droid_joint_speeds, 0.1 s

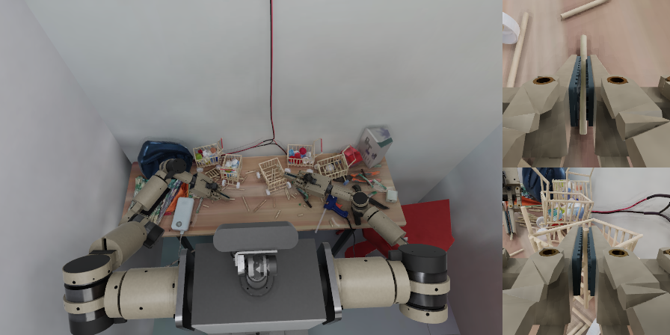R joints 124 -72 42 65 -65 27 -88, 504 -157 134, 52 82 -24, 85 -52 7, 4. L joints -129 -96 125 -52 -61 73 75, 467 116 21, -11 -70 -71, -99 16 0, 4. Camera -147 7 1267, 52 -1 -85, -4 -100 -2

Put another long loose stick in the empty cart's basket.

[0.00, 0.00, 0.00, 0.00, 0.00, 0.00, 0.00, 0.98, 0.03, 0.05, 0.06, -0.28, 0.05, 0.09, -0.23, 1.00]
